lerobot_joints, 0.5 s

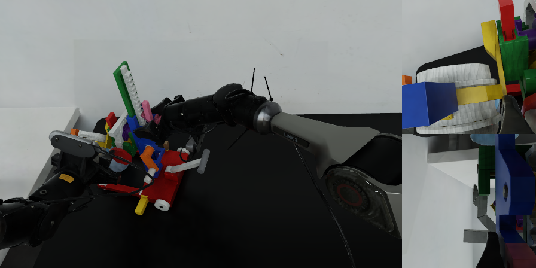R joints 36 133 -111 72 36 92, 436 169 229, 24 88 -40, -96 27 1, 56. L joints 2 89 -25 15 -37 3, 383 269 190, 90 -14 -41, -25 -95 -21, 30. Camera 20 25 635, 68 3 -73, -1 -100 -4
{"right_j1.pos": 36.0, "right_j2.pos": 133.4, "right_j3.pos": -111.1, "right_j4.pos": 72.2, "right_j5.pos": 36.2, "right_j6.pos": 92.2, "right_grip.pos": 56, "left_j1.pos": 1.8, "left_j2.pos": 89.0, "left_j3.pos": -25.0, "left_j4.pos": 15.1, "left_j5.pos": -36.8, "left_j6.pos": 3.3, "left_grip.pos": 30}

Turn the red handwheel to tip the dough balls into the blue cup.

{"right_j1.pos": 35.9, "right_j2.pos": 134.2, "right_j3.pos": -110.7, "right_j4.pos": 71.9, "right_j5.pos": 36.4, "right_j6.pos": 92.8, "right_grip.pos": 15, "left_j1.pos": 3.9, "left_j2.pos": 70.3, "left_j3.pos": -25.3, "left_j4.pos": 20.4, "left_j5.pos": -18.1, "left_j6.pos": -10.2, "left_grip.pos": 25}
